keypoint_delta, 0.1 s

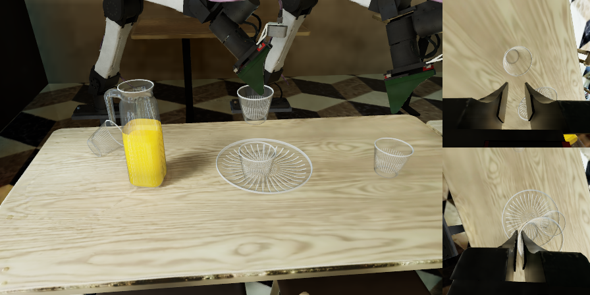R 101 309 785, 70 67 -26, -25 -11 -96, 6. L 423 334 727, 23 87 -44, -48 -29 -83, 33. Camera 500, 0 53 85, 100 0 0

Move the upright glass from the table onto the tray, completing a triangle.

R501512497491504486494504498 L517524489517519535508503533
